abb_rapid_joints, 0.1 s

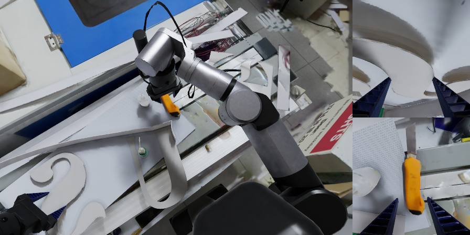R joints -109 -27 79 -29 -104 97 -56, 495 -111 53, 0 0 -100, -12 -99 0, 58. L joints 47 127 24 -77 156 63 1, 381 425 29, 14 -32 -94, 92 40 0, 80. Camera 214 23 784, 25 -16 -95, -53 -85 0
T_ROB_R: MoveAbsJ [-108.5,-27.4,79.3,-29.3,-103.7,97.0,-55.6], vmax, fine, tool0;
T_ROB_R: g_MoveTo 57.6;
T_ROB_L: MoveAbsJ [46.5,127.0,24.0,-76.9,156.0,62.7,0.9], vmax, fine, tool0;
T_ROB_L: g_MoveTo 80.0;

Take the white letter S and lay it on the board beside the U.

T_ROB_R: MoveAbsJ [-107.5,-28.4,79.5,-32.2,-103.7,95.6,-54.1], vmax, fine, tool0;
T_ROB_R: g_MoveTo 57.5;
T_ROB_L: MoveAbsJ [47.8,126.8,24.5,-76.8,157.4,61.9,2.0], vmax, fine, tool0;
T_ROB_L: g_MoveTo 39.0;
